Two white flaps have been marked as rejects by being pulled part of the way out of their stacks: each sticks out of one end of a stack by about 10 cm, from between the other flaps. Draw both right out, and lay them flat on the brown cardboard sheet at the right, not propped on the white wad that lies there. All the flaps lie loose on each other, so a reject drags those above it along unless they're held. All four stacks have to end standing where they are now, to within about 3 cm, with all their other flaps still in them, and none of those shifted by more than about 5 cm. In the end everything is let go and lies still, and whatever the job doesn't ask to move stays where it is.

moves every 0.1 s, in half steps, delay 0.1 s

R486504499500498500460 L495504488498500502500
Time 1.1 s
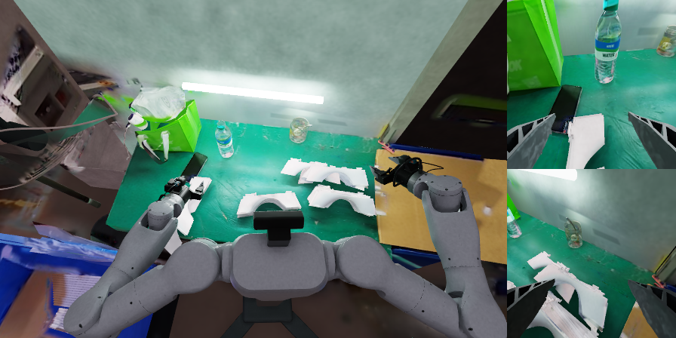C563 R606731373466557574590499543079e623696247 L436762369520556581597501476079e400701245

R472508501498498498460 L492510477494500503500
R434518500498494498460 L479514446490500505500
R403524499496490498462 L468516421491502507500e562510412
R377530498494486497474 L456518398481500510500e575500401
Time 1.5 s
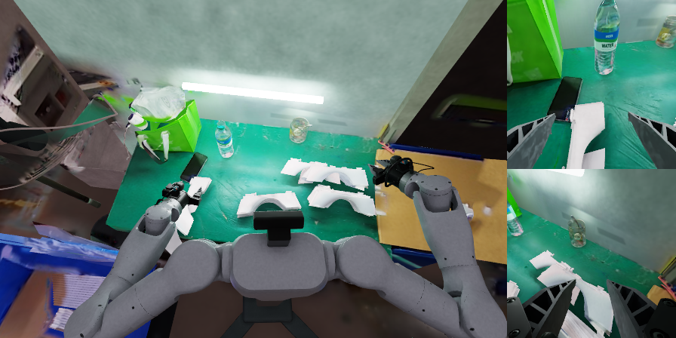C563 R598733373465559573590498544024e624696249 L433764361519560578596503473079e404700239

R367534498493486495491 L451512388475496512500
R359536497494484497500 L449510384475498516500
R361534497494482497500 L450516380475500516500e580462430
R361534497493482495500 L450528380473500517500e588492437
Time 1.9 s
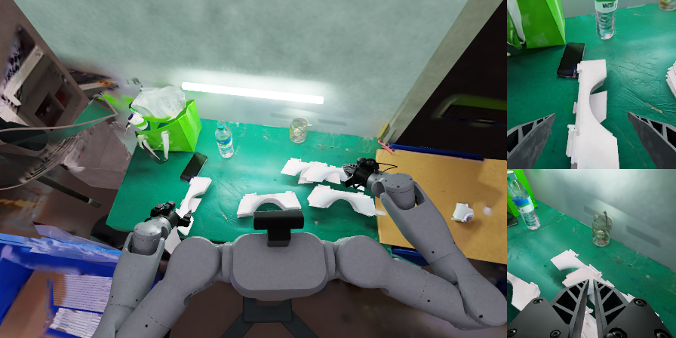C563 R573740373462563568586497551004e627695258 L424767338514574566596508472079e417695222

R359534495493482495500 L451532386473498515500
R357534495494480497500 L459548403477498512500
R357536493493480495500 L462566417481498512500e539508482
R359538493493482493500 L478568440485500507500e523520492
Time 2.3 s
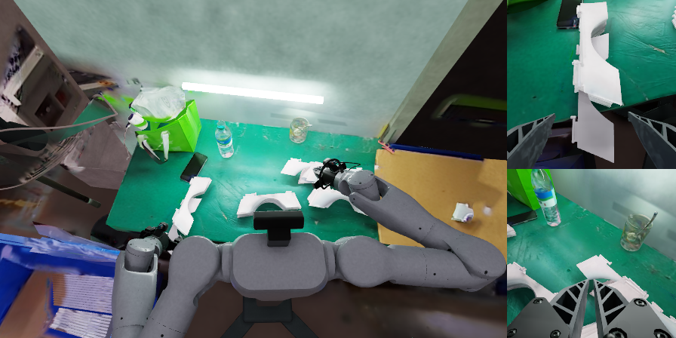C563 R547747374458567562581497558004e630691282 L415776317505585552594514468079e431693214

R356540489493480495500 L486560459486500505500
R359540491493480495500 L492542477492500503500
R359540491493482493500 L497526484494500501500e516530497
R359538493493482495500 L497512492e526540496
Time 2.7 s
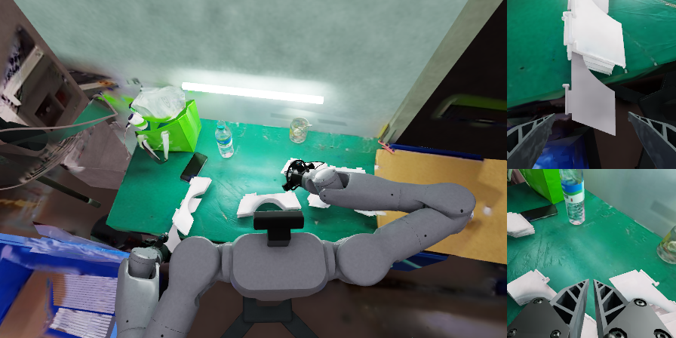C563 R521755374455571554575497566004e621686315 L412786309502590544593515467079e433696213

R357538491493482495500
R361538493495484494500
R359536491496482496500 Le526530498
R361536491494484497500 Le532538497
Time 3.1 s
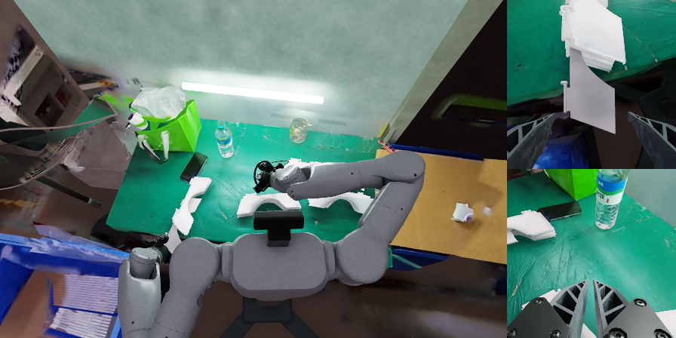C563 R494762374453575547568497573004e598688339 L412787308502590544593514466079e436701212

R361536493493484495500 L499498506
R361536493493484495500
R361536493494486497500 Le524526500
R367534493494488497500 Le530534501
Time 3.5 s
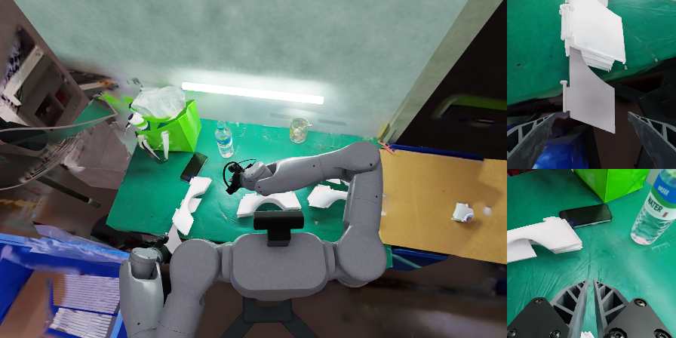C563 R467770374452579539560498580004e573693349 L412787308502590543593514466079e440706212

R373534492494488497500 L498498504
R393526492496490496500
R413520492498492496500
R439512494498494498500 Le520522502
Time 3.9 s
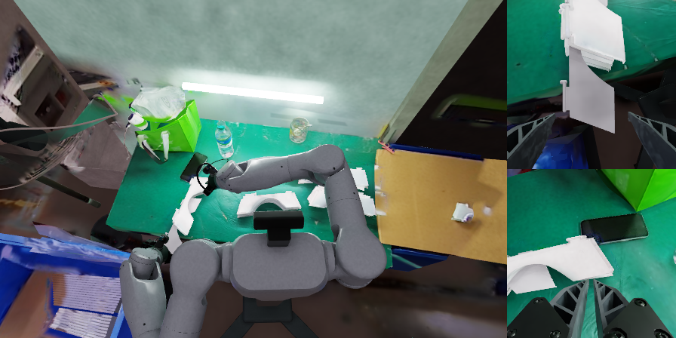C563 R445776373452581532555499584004e552698350 L412787308502590544593514467079e443710212

R461508496 Le524528504
R484504500 L498498504
R494502499
hold
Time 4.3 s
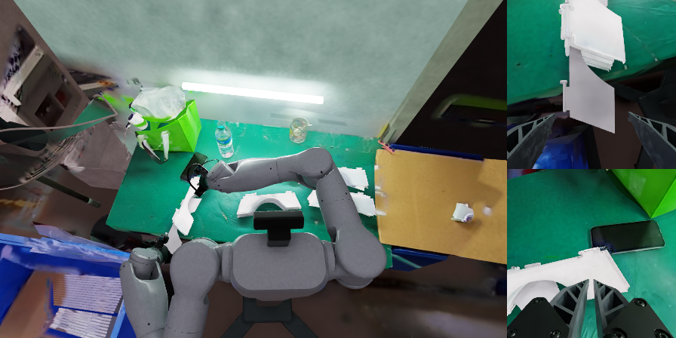C563 R438777373451582531553500585004e544700349 L412787308502590544593514467079e445714213

hold
R496506502 L499510510500500502500
R492512505 L500520518
R491522507500498500500 L504528524502500502500
R487526507 L502532524
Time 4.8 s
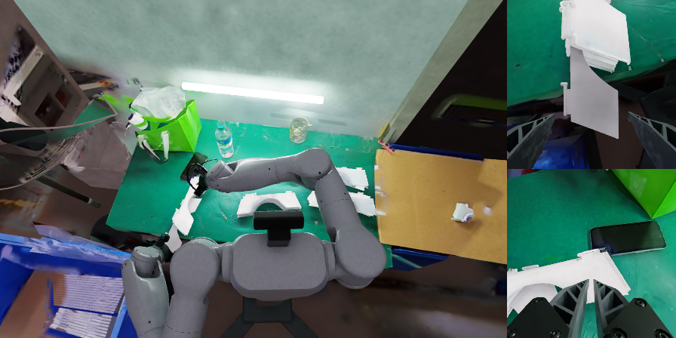C563 R437779374451582530553500585004e543700348 L412790310500590544593516467079e444715214

R491526507 L504530518
R494520503 L501524514
R498516500 L501522510
R498514500 L499520508
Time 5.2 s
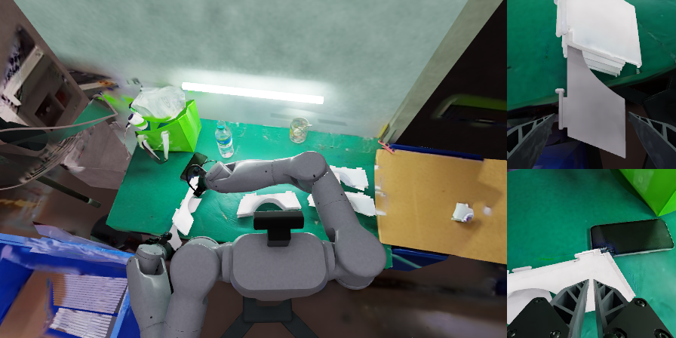C563 R436783375451582530552500585004e541703347 L412795313500589545593516468079e443719216

R500508498 L500510504
R500504500
hold
hold
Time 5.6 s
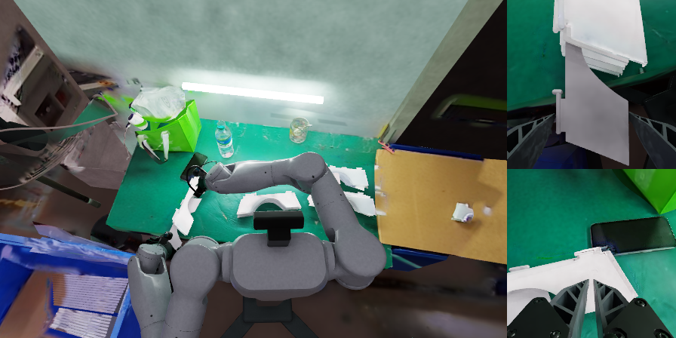C563 R436785375451582530552500585004e540704347 L412797314500589545593516468079e442720217

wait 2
R498504500
R498506500
R498508498
R500504500
R500504500
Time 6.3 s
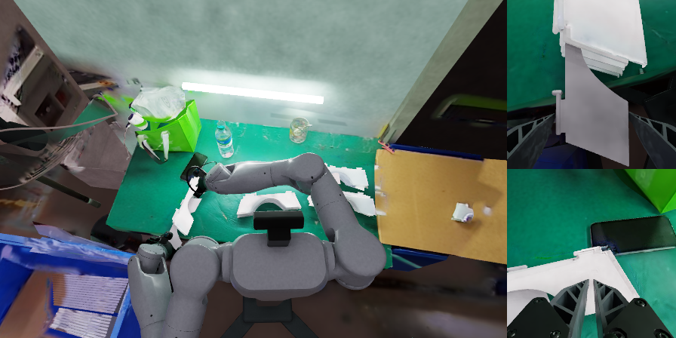C563 R435786375451582530552500585004e540704346 L412797314500589545593516468079e442720217

R498506500
R498510500
R500510500
R502508498
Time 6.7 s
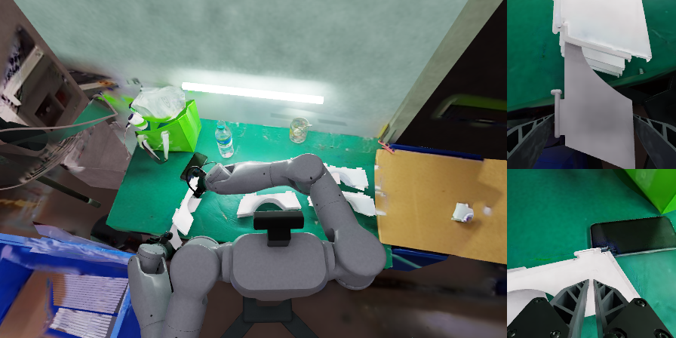C563 R435786375451581531552500585004e539705346 L412797314500589545593516467079e442720217

R504508498
R504510496
R504510496
R504510496e506494503
